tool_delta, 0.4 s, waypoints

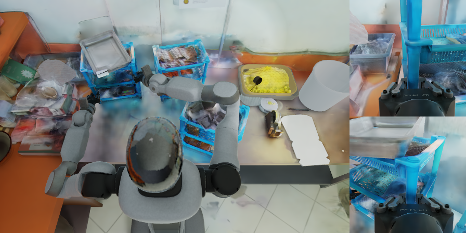R -245 960 874, -56 49 67, 77 0 64, 22. L -510 1101 842, -5 38 92, 100 0 5, 25. Camera 1193, 0 86 51, 100 0 0

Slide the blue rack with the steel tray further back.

R514494513496502502478 L520484531502501499475
